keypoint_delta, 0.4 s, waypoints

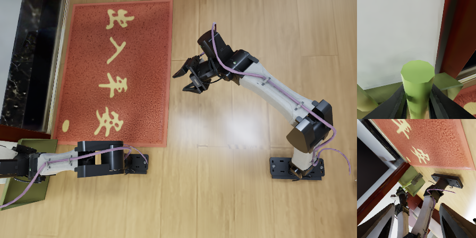R -87 739 279, -83 55 -12, 50 63 -60, 53. L -722 765 32, -85 46 26, 34 10 94, 22. Camera 1001, -13 97 20, 99 13 0

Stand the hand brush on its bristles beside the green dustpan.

R500501500498497503502503498 L497509503494499482508503524
